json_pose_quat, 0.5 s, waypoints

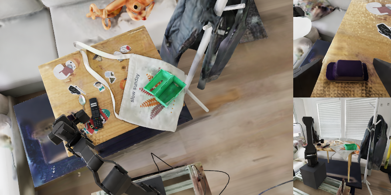R 427 290 39, 73 34 -60, 42 -91 0, 78. Camera 113 -19 1105, 29 -7 -96, -26 -96 0
{"arm": {"position": [0.427, 0.290, 0.039], "rotation": [0.096, -0.872, -0.193, -0.438], "gripper": 0.078}}

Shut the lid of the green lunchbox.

{"arm": {"position": [0.427, 0.290, 0.080], "rotation": [0.085, -0.894, -0.199, -0.393], "gripper": 0.077}}
